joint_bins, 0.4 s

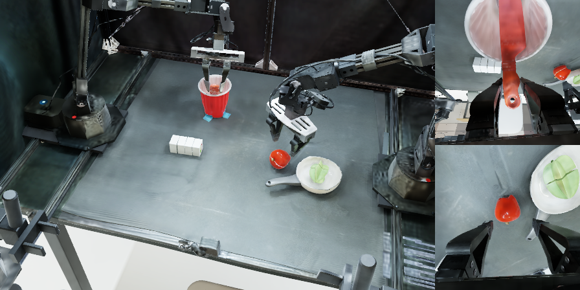R joints -1 3 25 0 61 132, -4 -122 83, 0 1 -100, -67 -74 -1, 62. L joints 32 15 1 -24 87 -67, 115 103 144, -45 -3 -89, 18 -98 -5, 27. Camera -858 -157 931, 68 18 -71, 25 -97 0

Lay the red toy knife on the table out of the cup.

128 128 128 128 128 128 234 76 116 104 178 144 67 0
